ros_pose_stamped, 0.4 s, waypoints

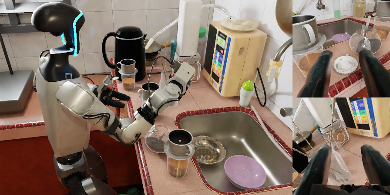R 422 -76 304, 81 58 -9, 50 -77 -41, 36. L 217 20 209, 64 -76 -10, -77 -63 -8, 34. Camera -119 -733 738, 42 74 -53, 87 -50 0
right_pose: {position: {x: 0.4215, y: -0.0759, z: 0.3041}, orientation: {x: -0.736, y: -0.073, z: -0.585, w: 0.333}}
right_gripper: {position: 0.0362}
left_pose: {position: {x: 0.2174, y: 0.0196, z: 0.2088}, orientation: {x: 0.657, y: -0.342, z: 0.620, w: 0.259}}
left_gripper: {position: 0.0335}

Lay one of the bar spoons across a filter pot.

right_pose: {position: {x: 0.4444, y: -0.0337, z: 0.3061}, orientation: {x: -0.707, y: -0.017, z: -0.597, w: 0.378}}
right_gripper: {position: 0.0360}
left_pose: {position: {x: 0.2774, y: 0.0955, z: 0.2711}, orientation: {x: 0.627, y: -0.271, z: 0.707, w: 0.182}}
left_gripper: {position: 0.0344}
